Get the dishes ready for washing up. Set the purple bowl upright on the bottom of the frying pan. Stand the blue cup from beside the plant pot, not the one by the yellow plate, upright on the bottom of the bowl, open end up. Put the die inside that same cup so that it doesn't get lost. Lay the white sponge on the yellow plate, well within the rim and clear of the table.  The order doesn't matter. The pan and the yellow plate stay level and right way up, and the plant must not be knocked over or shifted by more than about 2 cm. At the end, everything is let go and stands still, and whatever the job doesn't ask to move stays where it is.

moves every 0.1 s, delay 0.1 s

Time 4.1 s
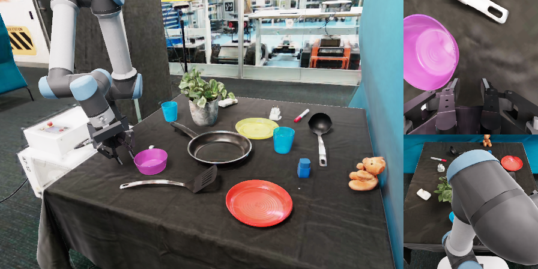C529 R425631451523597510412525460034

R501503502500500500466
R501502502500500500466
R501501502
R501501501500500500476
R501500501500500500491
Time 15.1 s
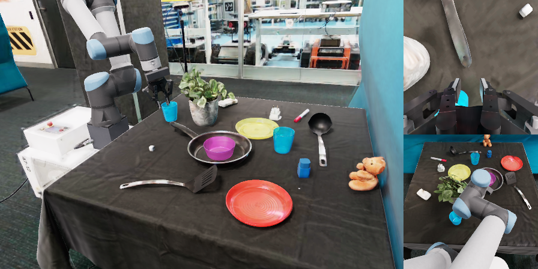C529 R451608524513599505410514459030

R480508567
R486509543
R492507526
R495505514
R497503507
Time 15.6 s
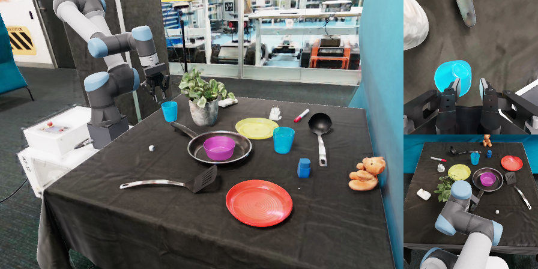C529 R445609542511599504410512458030

R498502503
R499502502
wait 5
R501508500
R502516500
R503526501
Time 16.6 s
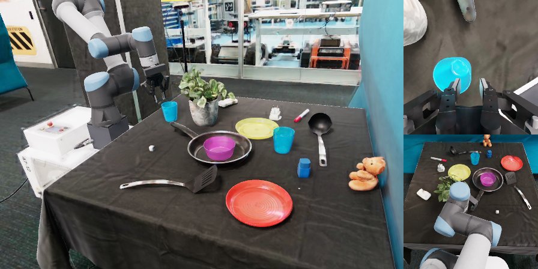C529 R445611544511599505410512458030

R504534501
R504533501
R504531501
R503525501
R503519501
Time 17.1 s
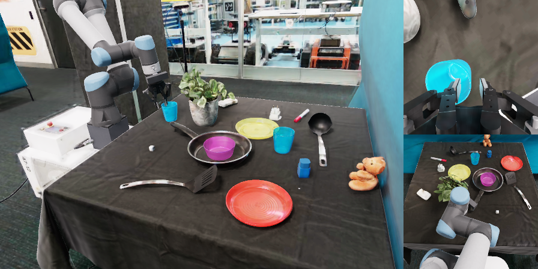C529 R446620544510599505410511458030

R502513501
R501507500
R501503500500500500470
R501501500500500500470
R501500500500500500470
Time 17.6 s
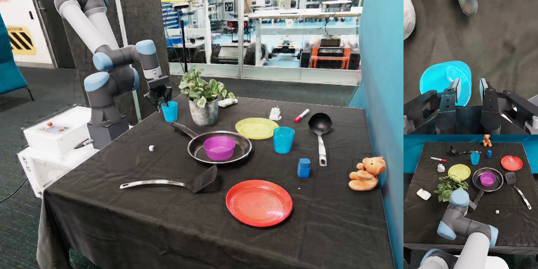C529 R446624544510599505410511458030

hold
R501499499500500499480
R501499499500500499494
R500499499500500499495
R500499499500500500495
R500493499500500500495
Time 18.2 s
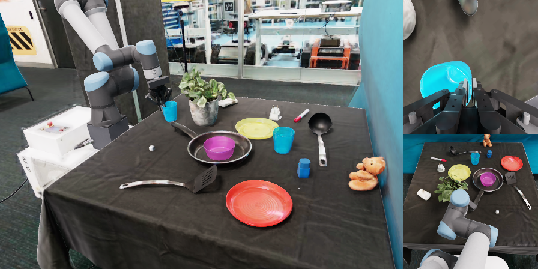C529 R446624544511599505410512458005

R500488500
R501474494
R503462489
R507456468500498500495
R511453450500496500495
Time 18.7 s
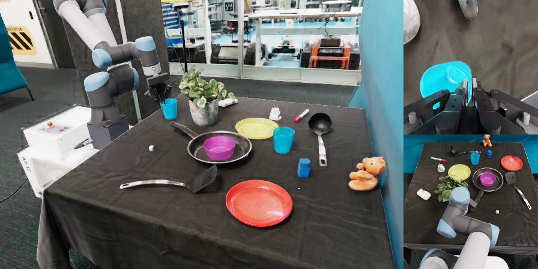C529 R447619543511599505410512458005

R515460428500494500495
R518467412500492500495
R522478401500490500495
R524486395500489500495
R530491393500488500495
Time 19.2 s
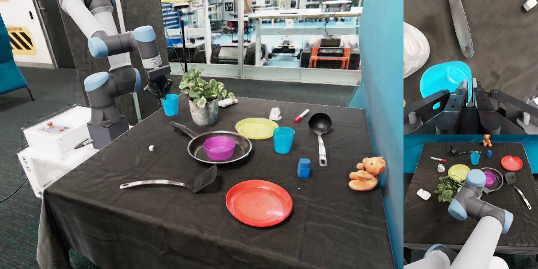C529 R452607522510599505413512453005

R535495393500488500495
R544497396500487500495
R552498399500487500495
R563498406500487500495
R571499413500488500495
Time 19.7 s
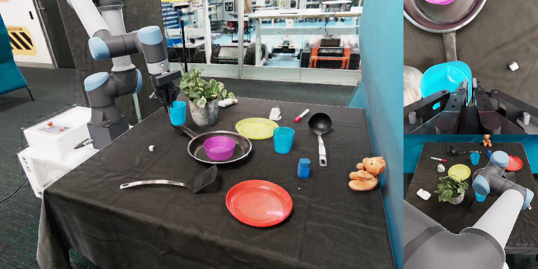C529 R464605491509599507420512442005

R580499421500489500495
R586500428500489500495
R585503437500491500495
R582506444500492500495
R566510457500494500495
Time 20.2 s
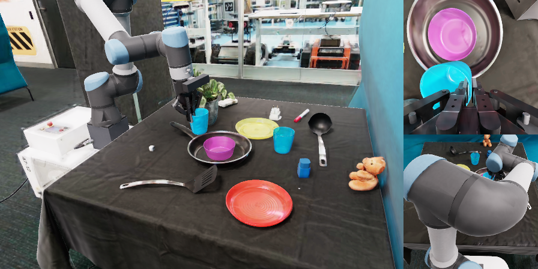C529 R487605468509599507427512433005

R552514468500496500495
R534512480
R521509489
R511506494
R506504498
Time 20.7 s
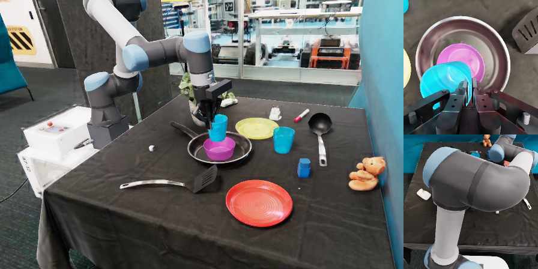C529 R502608458509599508430511430005

R503502500
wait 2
R498499501
R498499501
R498499501
R498499501
hold
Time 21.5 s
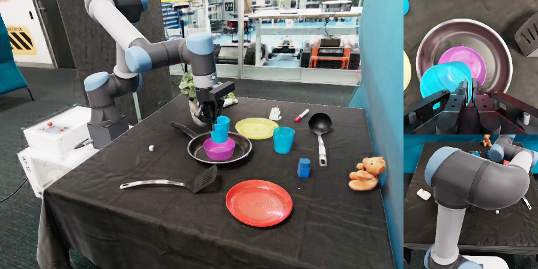C529 R503609458508599508430512430005

hold
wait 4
R501508498
R501517498
R501528498
R500537499
